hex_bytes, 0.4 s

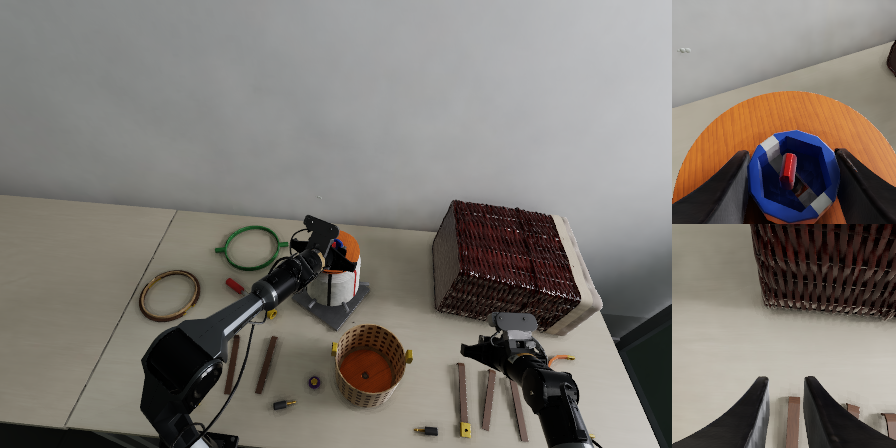R 356 748 322, 2 74 67, 100 5 -8, 18. L 16 717 550, 36 56 75, 90 0 -43, 47. Camera 962, 2 75 66, 100 -3 0

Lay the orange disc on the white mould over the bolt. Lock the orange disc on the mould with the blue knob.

800800800800800800D3D81B7EF7FFB888125A5FC1
